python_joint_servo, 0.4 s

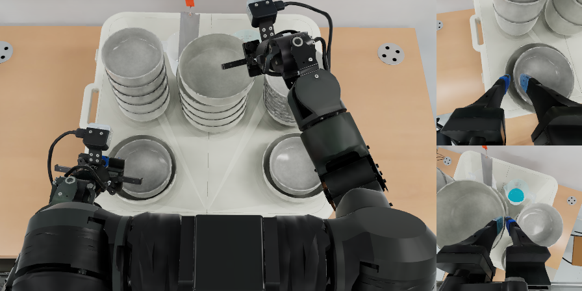R joints 45 8 -30 64 26 -4 -63, 451 -56 205, 54 22 -81, 33 -94 -4, 4. L joints 9 -29 10 81 -28 -6 26, 286 222 68, 63 -13 -76, -17 -98 2, 19. Camera -95 11 981, 42 0 -91, 1 -100 1
right.servo_j([0.778, 0.145, -0.519, 1.117, 0.461, -0.067, -1.104])
right.gripper.move(0.004)
left.servo_j([0.150, -0.512, 0.171, 1.416, -0.489, -0.098, 0.459])
left.gripper.move(0.019)

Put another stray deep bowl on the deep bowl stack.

right.servo_j([0.850, 0.055, -0.538, 0.776, 0.446, 0.002, -0.879])
right.gripper.move(0.000)
left.servo_j([0.129, -0.512, 0.170, 1.403, -0.493, -0.103, 0.475])
left.gripper.move(0.000)
